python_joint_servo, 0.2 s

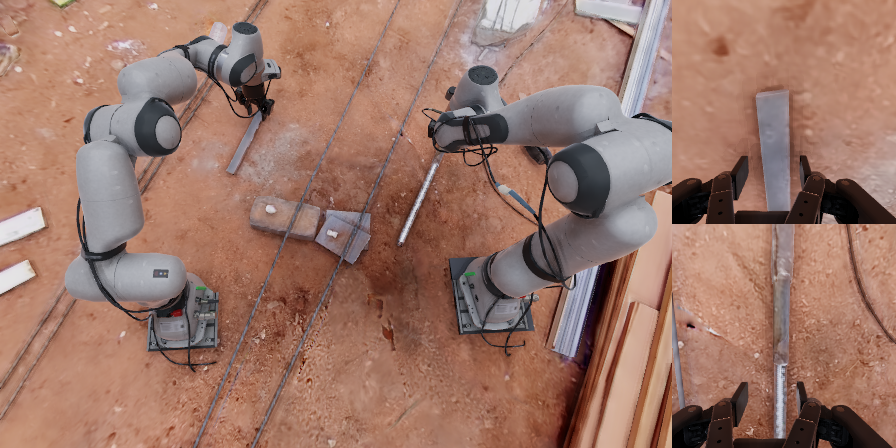R joints 27 1 -13 -149 1 149 41, 425 -367 126, 0 0 -100, -47 -88 0, 52. L joints -2 54 -23 -81 24 119 -6, 633 253 30, -16 9 -98, -46 -89 0, 54. Camera -167 15 1263, 29 -2 -96, -5 -100 0
right.servo_j([0.479, 0.012, -0.233, -2.600, 0.010, 2.604, 0.713])
right.gripper.move(0.052)
left.servo_j([-0.038, 0.936, -0.409, -1.413, 0.413, 2.072, -0.096])
left.gripper.move(0.054)

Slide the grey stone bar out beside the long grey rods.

left.servo_j([-0.036, 0.913, -0.416, -1.419, 0.409, 2.058, -0.094])
left.gripper.move(0.058)
